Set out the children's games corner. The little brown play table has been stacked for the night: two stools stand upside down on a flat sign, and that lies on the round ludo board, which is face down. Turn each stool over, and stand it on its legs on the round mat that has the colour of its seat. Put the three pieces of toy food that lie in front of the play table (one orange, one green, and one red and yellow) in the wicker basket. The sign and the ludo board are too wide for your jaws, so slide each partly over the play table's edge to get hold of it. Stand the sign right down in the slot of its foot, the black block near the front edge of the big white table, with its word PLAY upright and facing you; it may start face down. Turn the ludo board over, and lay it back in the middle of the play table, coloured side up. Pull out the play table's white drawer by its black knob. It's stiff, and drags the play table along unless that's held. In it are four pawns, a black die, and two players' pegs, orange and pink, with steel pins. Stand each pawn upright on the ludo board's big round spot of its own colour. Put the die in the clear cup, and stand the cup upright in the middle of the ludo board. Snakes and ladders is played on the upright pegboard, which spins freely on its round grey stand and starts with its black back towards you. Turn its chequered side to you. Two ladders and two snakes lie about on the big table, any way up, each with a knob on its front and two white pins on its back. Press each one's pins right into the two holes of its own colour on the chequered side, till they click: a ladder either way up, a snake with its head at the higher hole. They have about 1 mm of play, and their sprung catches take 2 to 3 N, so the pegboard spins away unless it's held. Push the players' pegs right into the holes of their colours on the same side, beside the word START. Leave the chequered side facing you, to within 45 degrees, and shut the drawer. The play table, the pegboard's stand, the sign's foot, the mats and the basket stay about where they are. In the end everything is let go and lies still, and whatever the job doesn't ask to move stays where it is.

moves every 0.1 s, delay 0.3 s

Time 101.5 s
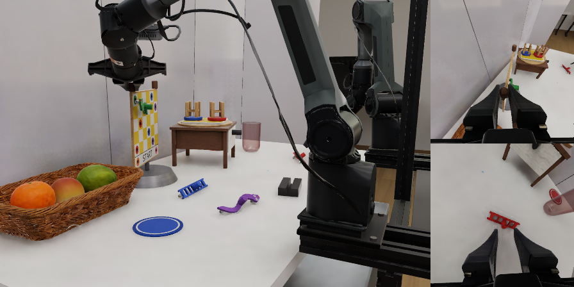C510 R572565557432573501459461583031 L451511482492549587600501509016

R492506499
R495502500
R496499500
R497498500
R497498500499501502468
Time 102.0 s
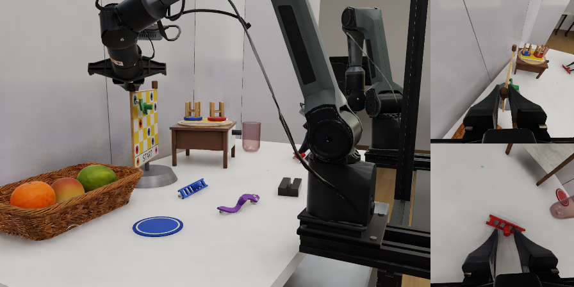C510 R569571557433574501458461582031 L451511482492549587600501509016

R497498499499501502468
R497498500499501502483
R498499500500501501489
R499500500500501501489
R500500500500500500489
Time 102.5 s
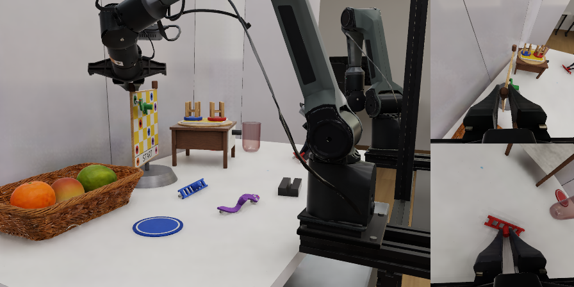C510 R568570557432574501459461582012 L451511482492549587600501509016

R500490499
R501480499
R501473499
R502471498
R503482499
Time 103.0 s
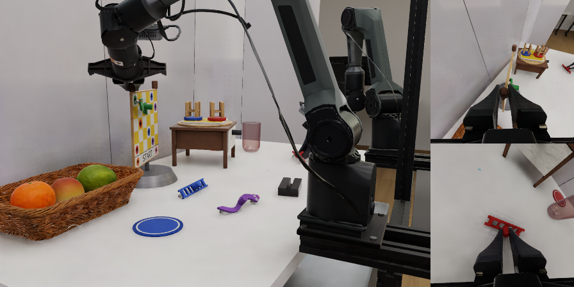C510 R567568557431573502460460583012 L451511482492549587600500509016

R503492500
R503498502
R502499504
R502499505
R502499505
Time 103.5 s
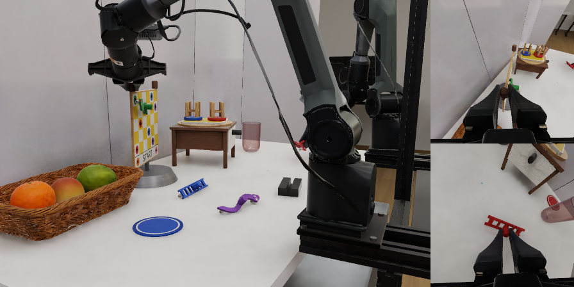C510 R567561555431572500460463584012 L451511482492549587600500509016

R502499504
R501500502
hold
hold
hold
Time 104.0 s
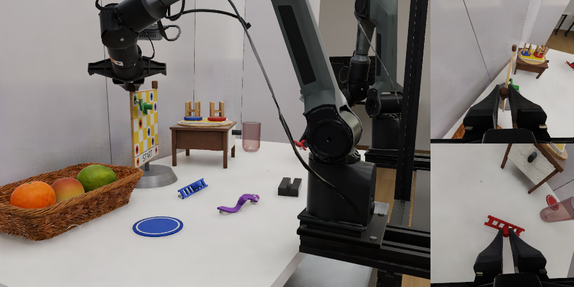C510 R568560556432573500459462583012 L451511482492549587600500509016

R490496490492504502490
R481491480485507504490
R473488472479510505490
R470487469476511506490
R469486467474512507490
R469486467474512507490
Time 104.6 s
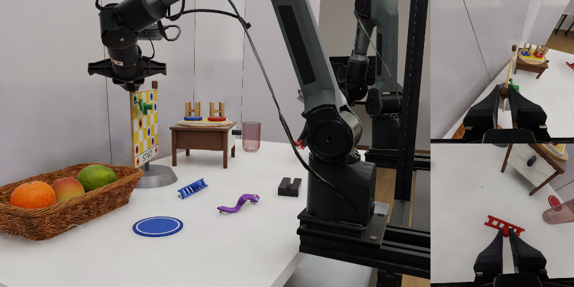C510 R564559553431572497462468587012 L451511482492549587600500509016

R469486467474512507490
R468486467474512507490
R468488467474512506490
R468490467474512505490
R478494478481509503490
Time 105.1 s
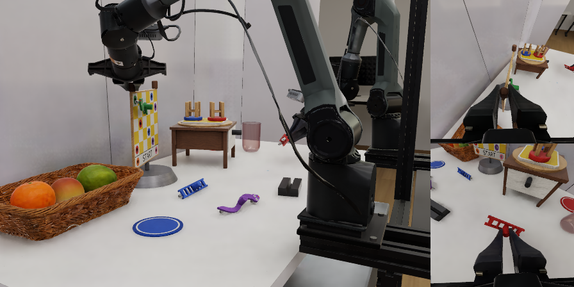C510 R552554540424564485476495597012 L451511482492549587600500509016

R478494480482509504490
R474493477480509504490
R478494481484508504490
R475493483483509504490
R470493480482509505490
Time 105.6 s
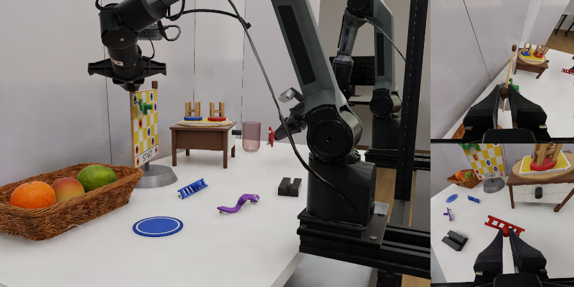C510 R542550530419555479487519597012 L451511482492549587600500509016

R474494483484507504490
R472493483483508505490
R469493481482509505490
R474494483485508504490
R471494484484508504490
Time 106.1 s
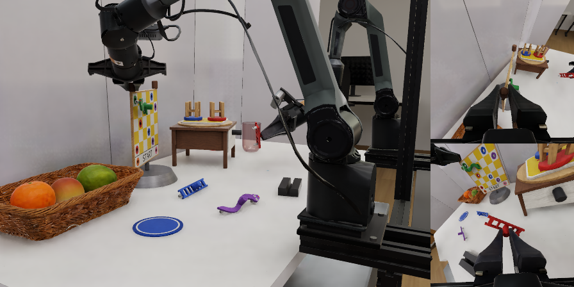C510 R530548521414545475496542591012 L451511482492549587600500509016

R468495482483509504490
R472496483484507504490
R470495483484508504490
R467495482483509505490
R470496483485508504490
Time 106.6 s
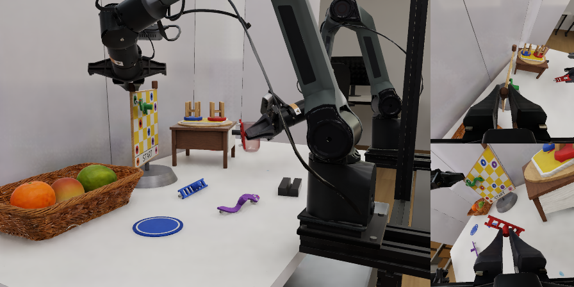C510 R518546512410535475502561579012 L451511482492549587600500509016

R469496483484508504490
R467497482483508504490
R469498483484507504490
R468498483484508504490
R466497482483508504490
